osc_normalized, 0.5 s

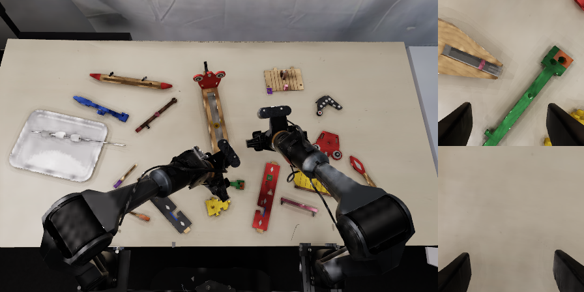R 353 -163 79, 48 6 -88, 17 -99 2, 68. L 241 -11 64, 20 -27 -94, -85 -53 -3, 58. Camera 7 2 933, 34 -2 -94, 0 -100 2

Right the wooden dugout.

[0.129, 0.368, 0.053, 0.012, 0.000, 0.015, -0.42, -0.310, 0.009, -0.057, -0.001, 0.044, -0.280, -0.16]
